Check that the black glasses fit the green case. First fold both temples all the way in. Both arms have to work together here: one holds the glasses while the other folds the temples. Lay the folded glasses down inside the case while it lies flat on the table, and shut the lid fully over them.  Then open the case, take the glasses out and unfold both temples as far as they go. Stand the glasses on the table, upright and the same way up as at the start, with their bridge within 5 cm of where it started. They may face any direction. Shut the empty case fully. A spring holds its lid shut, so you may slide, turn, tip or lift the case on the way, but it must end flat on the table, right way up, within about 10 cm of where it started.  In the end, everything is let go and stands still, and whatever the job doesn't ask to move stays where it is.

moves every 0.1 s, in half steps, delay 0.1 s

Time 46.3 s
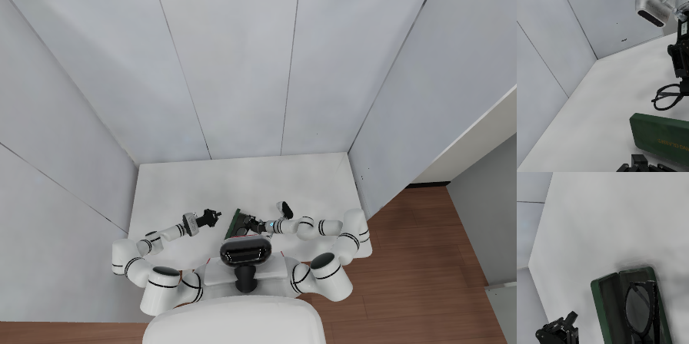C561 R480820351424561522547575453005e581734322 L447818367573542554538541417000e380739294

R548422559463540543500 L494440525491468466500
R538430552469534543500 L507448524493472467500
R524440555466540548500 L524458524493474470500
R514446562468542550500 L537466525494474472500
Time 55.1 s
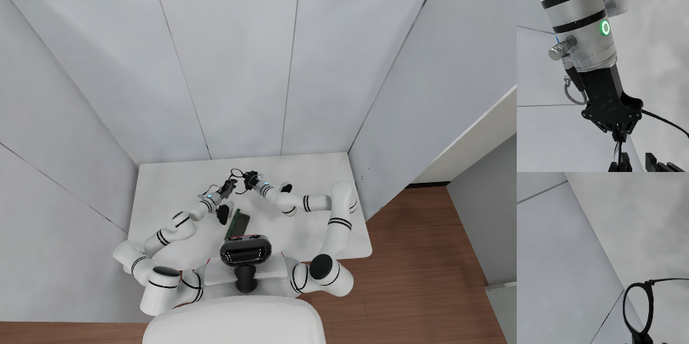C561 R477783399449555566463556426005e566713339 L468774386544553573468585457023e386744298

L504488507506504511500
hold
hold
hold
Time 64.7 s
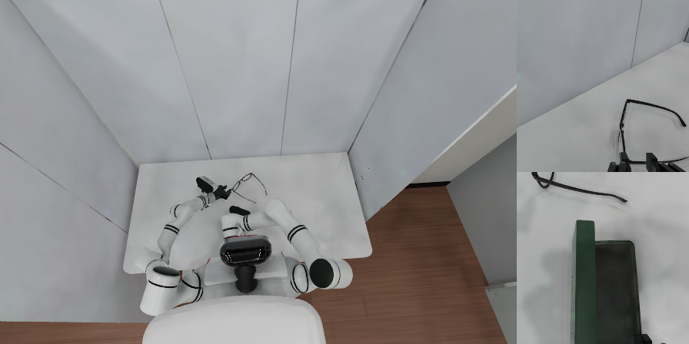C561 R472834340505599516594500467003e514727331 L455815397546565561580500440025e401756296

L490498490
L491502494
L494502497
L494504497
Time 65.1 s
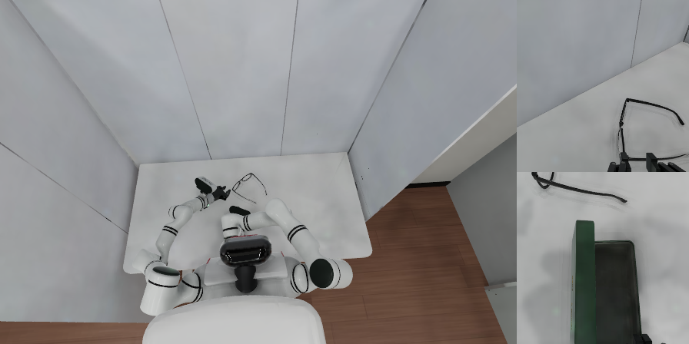C561 R472833340505598516594500467003e514727331 L454814396546565561580500440025e399756294

L496504499
L497502497
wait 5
R530500504
R559500508
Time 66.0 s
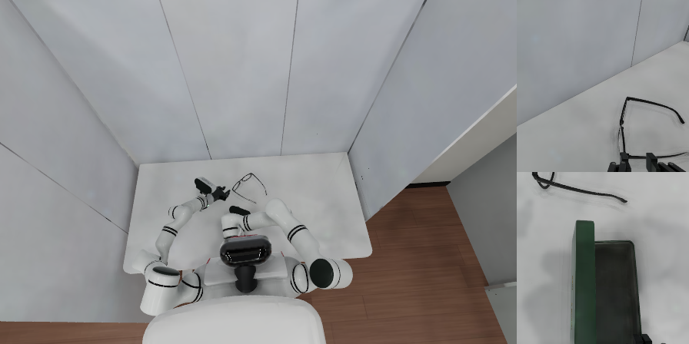C561 R473833339505599516595501467003e515726332 L453814395545565560580500440025e399756294

R579502514
R576500514500500500498
R576500511e585516520
R578500512e591524511
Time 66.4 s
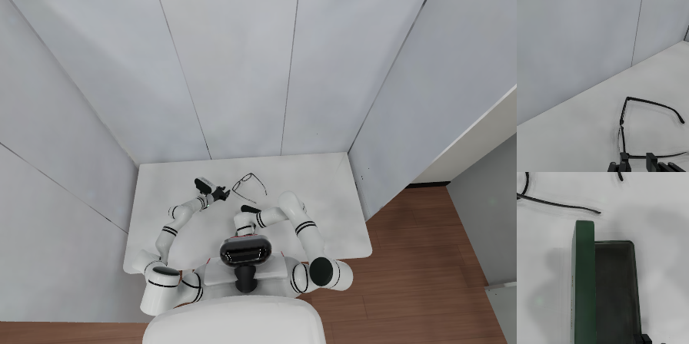C561 R486833341505598517595500468003e527725337 L453814395545565560580500440025e399756294

R579502514
R578502512500500500498
R576502514
R576502520e586516490
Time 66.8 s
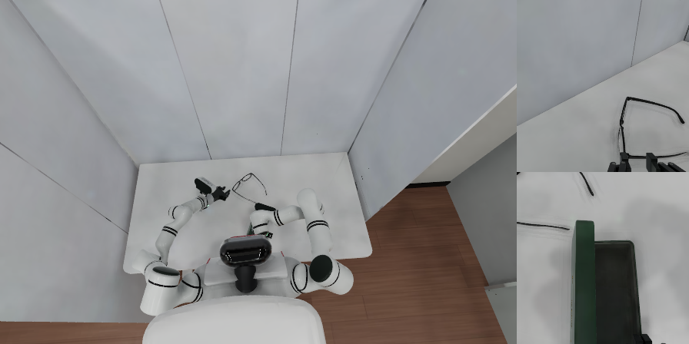C561 R501833343505598517595501469003e543727339 L453814395545565560580500440025e399756294

R574500528500500500498e589520484
R567502524
R559502531499500499498
R554502542
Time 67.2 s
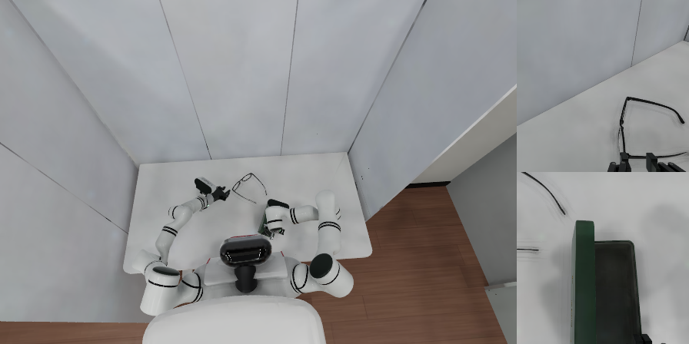C561 R515833349505599516596500471003e558728337 L453814395545565560580500440025e399756294

R548502537e547504484
R541502541500500500498e540510483
R537506551
R536504549
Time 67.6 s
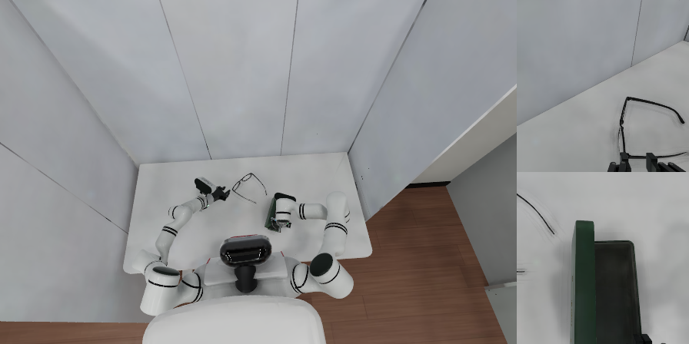C561 R524834359505598517596500472003e565727335 L453814395545565560580500440025e399756294

R521502552500500500498
R516502558
R513500566500498503498
R507502564
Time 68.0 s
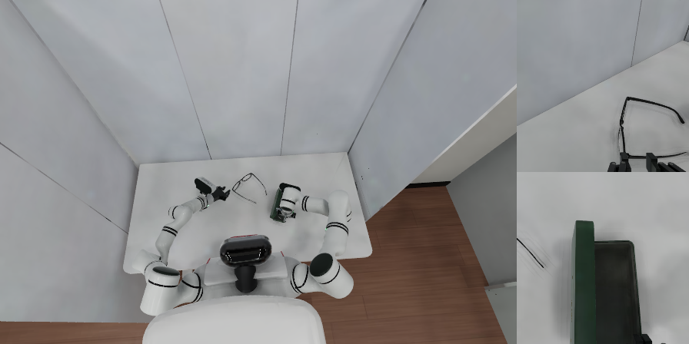C561 R528834369505598517596499473003e565726336 L453814395545565560580500440025e399756294

R509504565500498503498
R506504568
R504508566499498501498
R503512565
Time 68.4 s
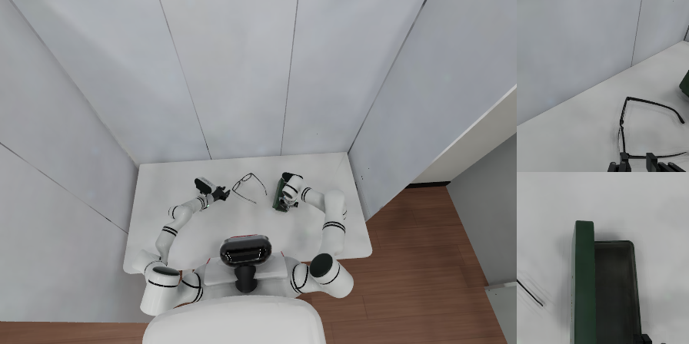C561 R532834384505598517597499476003e561727337 L453814395545565560580500440025e399756294

R494526537
R490536507
R487526493500498503520
R492510497501498501520
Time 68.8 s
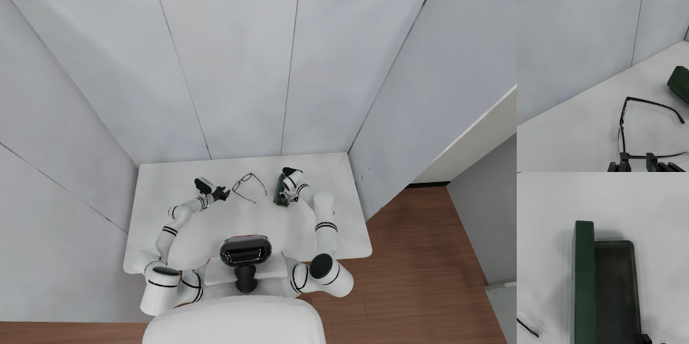C561 R532839390504599517597500476005e552731337 L453814395545565560580500440025e399756294

R500504500500500500516
R504502499
hold
R497502497
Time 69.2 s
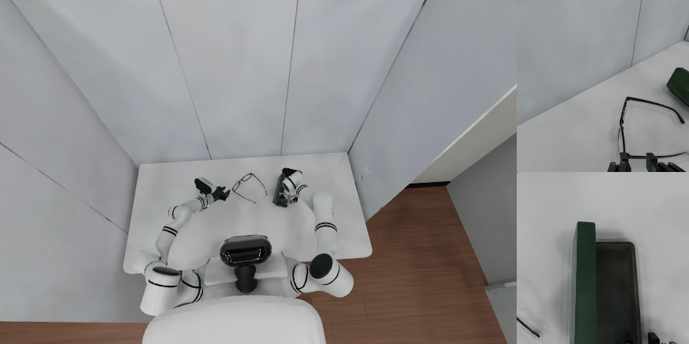C561 R532839390504598517597500476021e552731337 L453814395545565560580500440025e399756294

hold
hold
hold
R499460499
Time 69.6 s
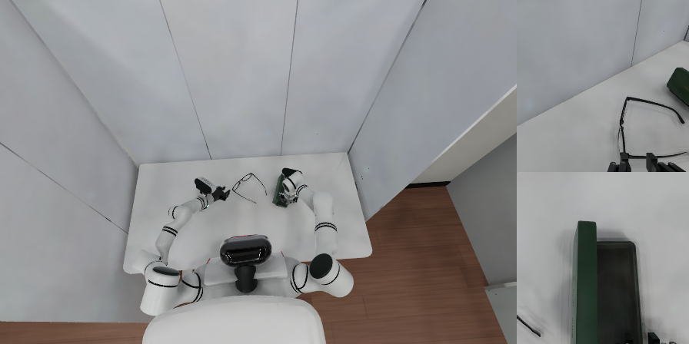C561 R532839390504598517597500476021e553730337 L453814395545565560580500440025e399756294

R497420500
R490406516
R475414520e500464511
R438430520e465478513
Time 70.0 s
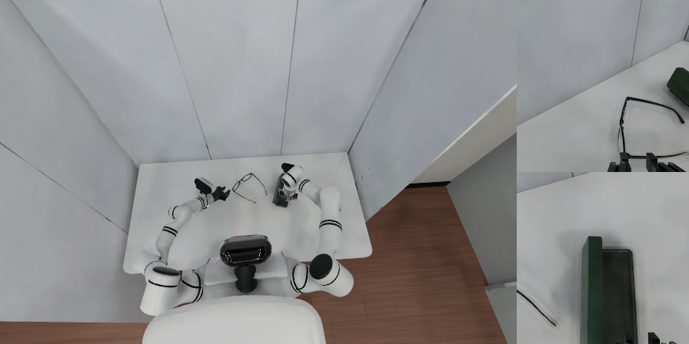C561 R529826390504599516597500476021e556723339 L453814395545565560580500440025e399756294

R425442521
R445468510
R476488501
hold
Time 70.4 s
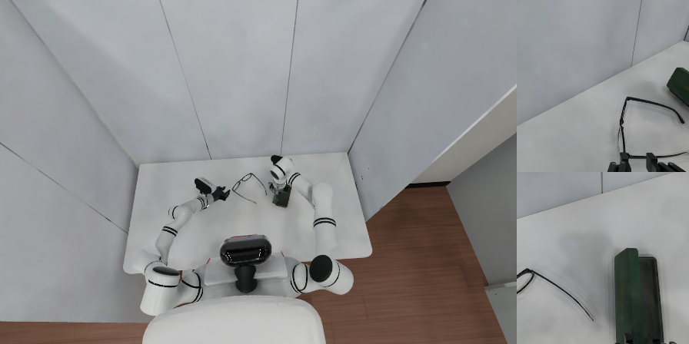C561 R518816394503598517597501476021e548720341 L453814395545565560580500440025e399756294

hold
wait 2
R472506509
R443512517
R426514512500500503500
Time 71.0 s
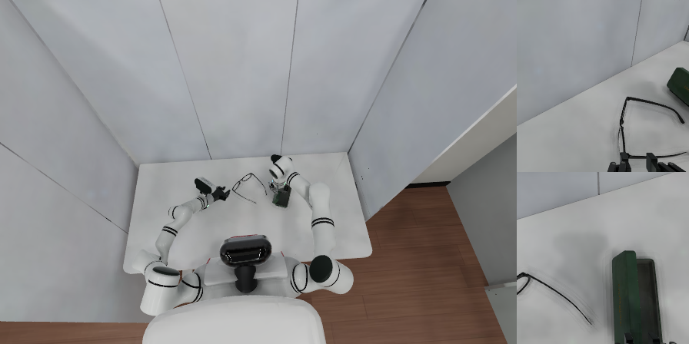C561 R517817395505598517597499475021e545720341 L453814395545565560580500440025e399756294

R465530499
R506544491
R518534493
R524518493
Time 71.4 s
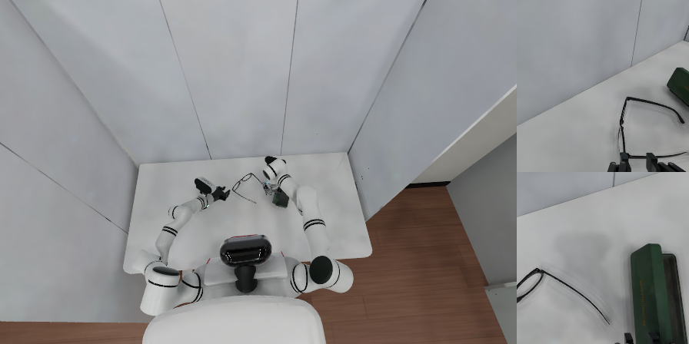C561 R512823396504599517597501475021e537723340 L453814395545565560580500440025e399756294

R530510493
R540508494
R531504500
R521506499
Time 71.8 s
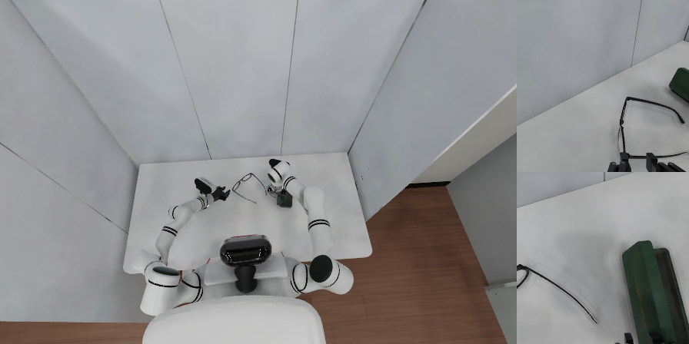C561 R516825394503599516597501475021e543725340 L453814395545565560580500440025e399756294

R518508499
R520510497
R518510499
R523512497
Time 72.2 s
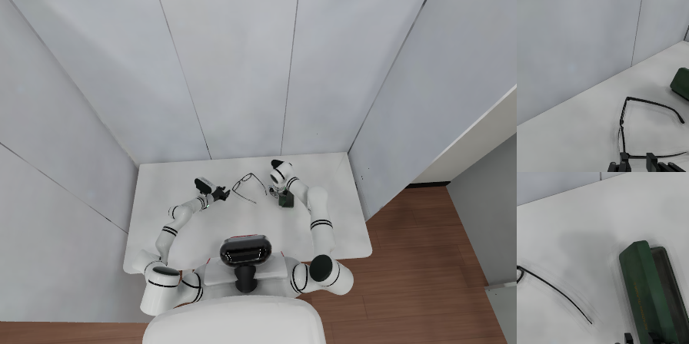C561 R518826393502599517597502476021e545725340 L453814395545565560580500440025e399756294

R525514497
R527516496
R525516497
R525516497
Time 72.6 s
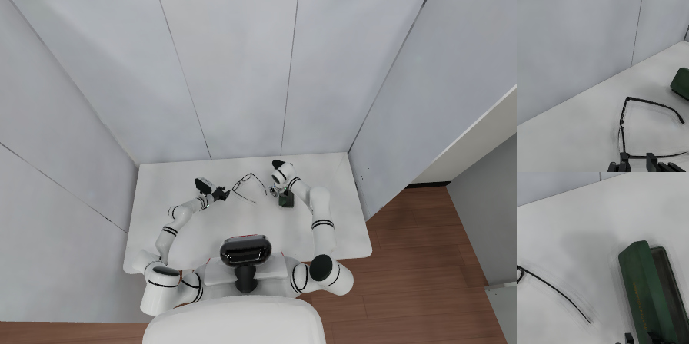C561 R518826393501599517597503476020e547725340 L453814395545565560580500440025e399756294

R523516497
R523516497
R523516497
R523516497
R523516497
R523516497
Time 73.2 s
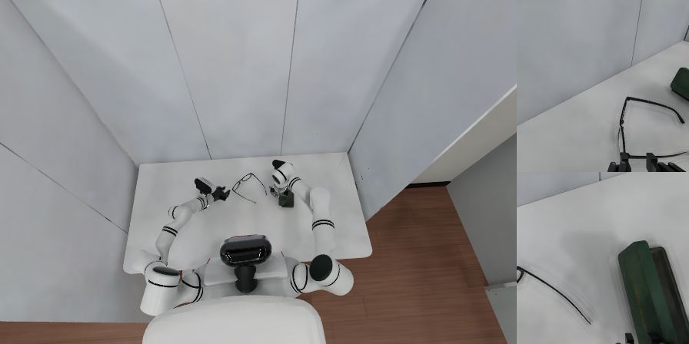C561 R518825393501599517597503476020e548725340 L453814395545565560580500440025e399756294

R500500500500500500500
R500500500
R497500506
R492496503
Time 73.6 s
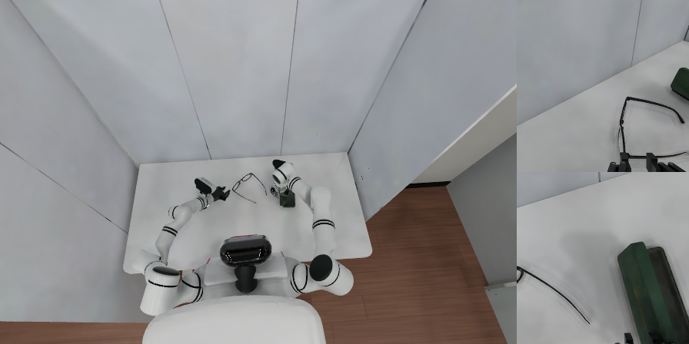C561 R519825393502599517597503476021e548725340 L453814395545565560580500440025e399756294

R492498500
R496500499
hold
hold
R493490507508492486478
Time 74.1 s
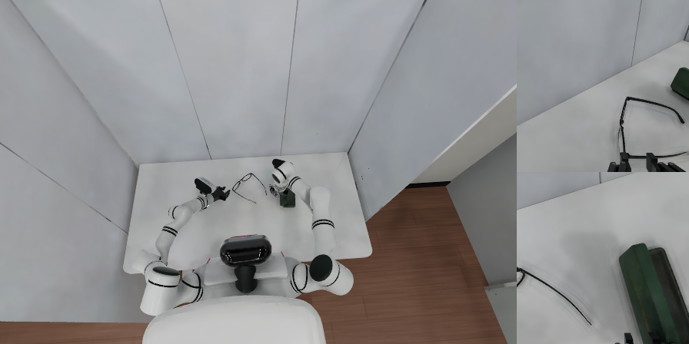C561 R518825394501598517597503476021e547724340 L453814395545565560580500440025e399756294

R490480516517486474478
R489484523523476466488
R503494528525474457500
R503500528525472457500
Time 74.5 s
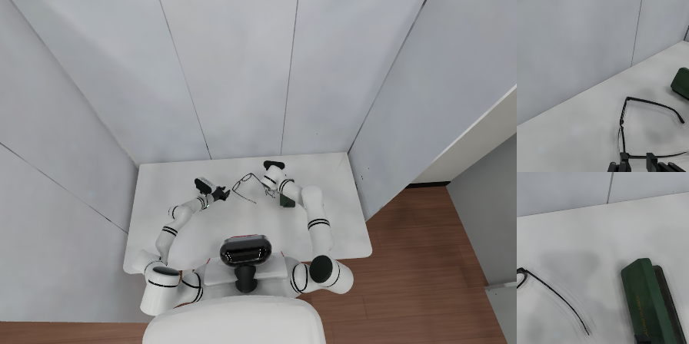C561 R518822397518594530598486485000e540724340 L453814395545565560580500440025e399756294

R500500528525472457500
R503500528525474457500
R500500525524474459500
R494502511514484477500e466538472
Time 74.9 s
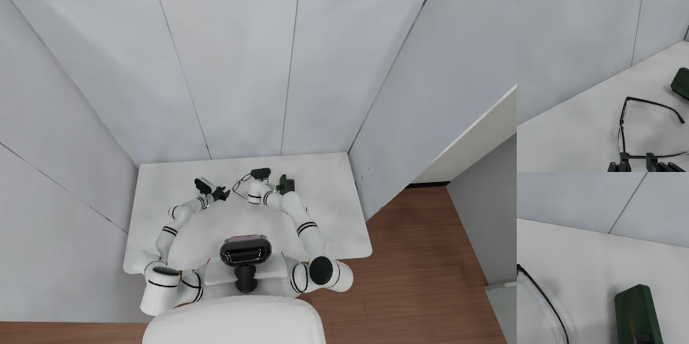C561 R520822404537578551591458497000e527728336 L453814395545565560580500440025e399756294

R492504500504494493500e493520487
hold
R504500499
hold
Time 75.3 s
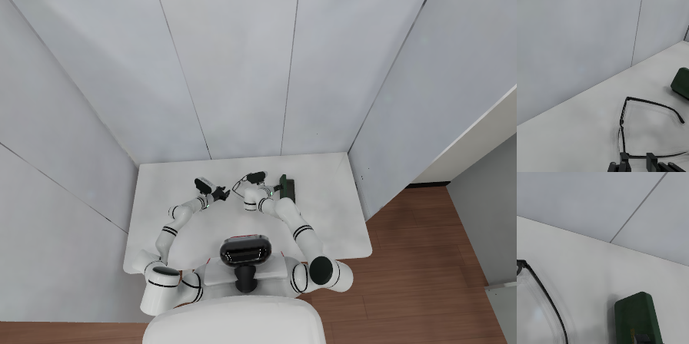C561 R519822405540573556588453499000e522732333 L453814395545565560580500440025e399756294

hold
R504500501
hold
hold
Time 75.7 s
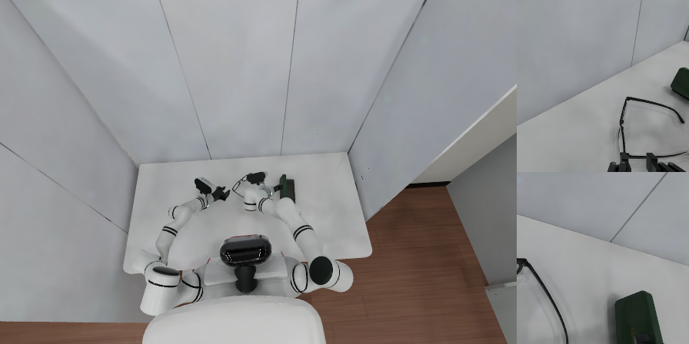C561 R520822405540573556588452500000e523732333 L453814395545565560580500440025e399756294

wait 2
R510504501
R521508501500500503500
R528510503
R530512504
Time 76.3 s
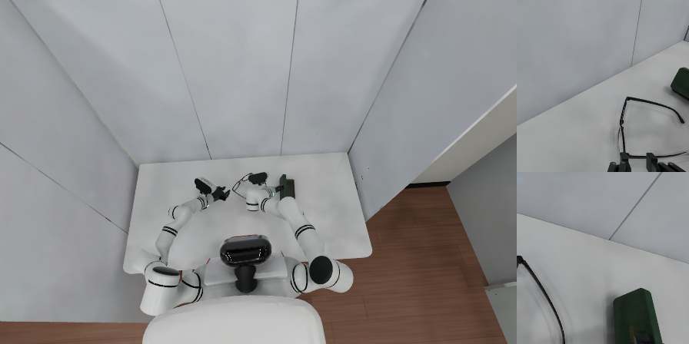C561 R522823404539573556589454499000e526733334 L453814395545565560580500440025e399756294

R525514503e525520497
R524518499e525522494
R520512497
R516510499
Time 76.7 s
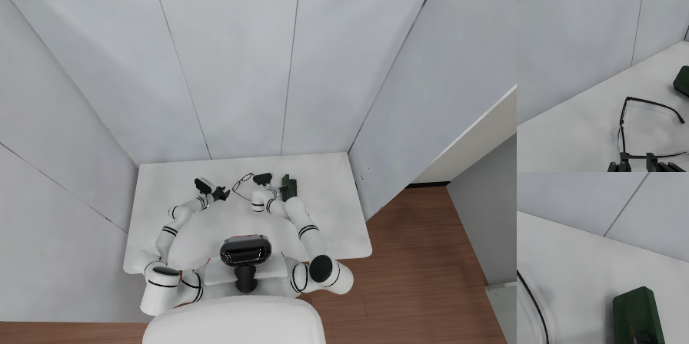C561 R527826405539573556589454499000e530735334 L453814395545565560580500440025e399756294

R514508500
R517510500
R511506500
R511506500
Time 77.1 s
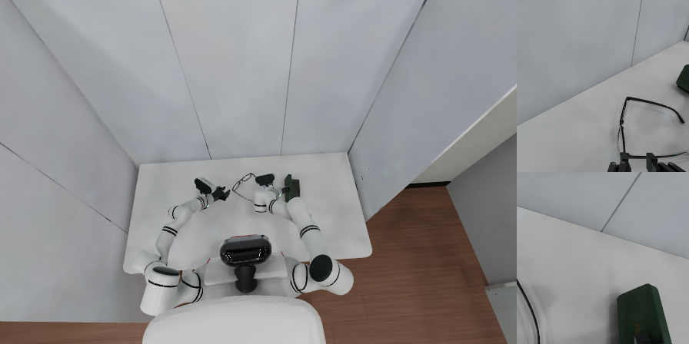C561 R529827405539573556589454499000e532736334 L453814395545565560580500440025e399756294

R513506501
R516508499
R514508500e516514496
R508504500e511512494
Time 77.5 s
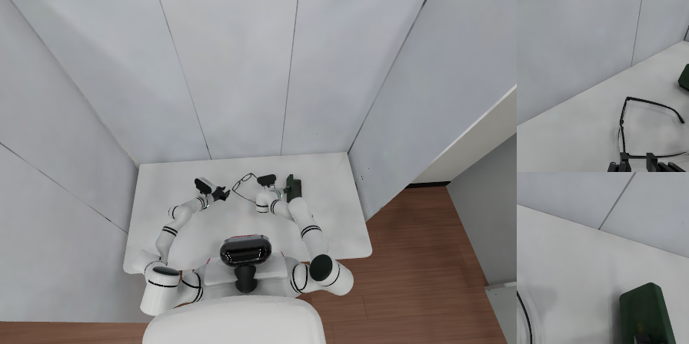C561 R531829405539573556589454499000e534737334 L453814395545565560580500440025e399756294

R506502497
R499502496
hold
hold
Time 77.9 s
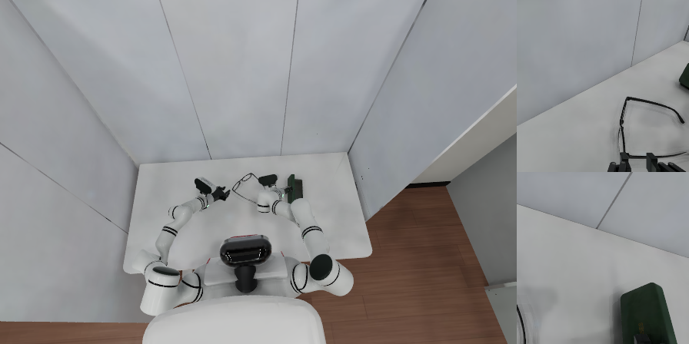C561 R532829405539573556589454499000e535738333 L453814395545565560580500440025e399756294

hold
R497484500499502496500
R494464500497504492500
R499456504500504492500
R506460503
R510476501
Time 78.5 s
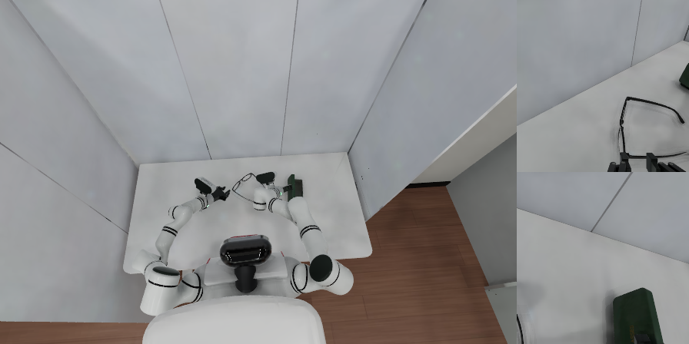C561 R532823405543572554586450498000e533736334 L453814395545565560580500440025e399756294

R509488506
R504498501
hold
hold
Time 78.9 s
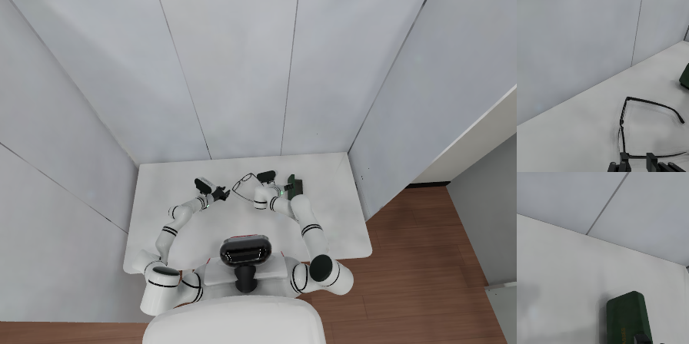C561 R533821405544572554586449497000e535734335 L453814395545565560580500440025e399756294

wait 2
R511500500
R523502497
R533502498
R534502500
R533504501
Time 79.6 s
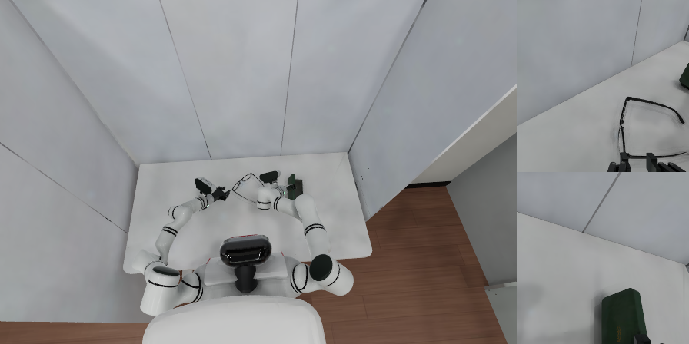C561 R537821405543572554586450498000e539734336 L453814395545565560580500440025e399756294

R534508500
R530512498
R524514499
R517512500
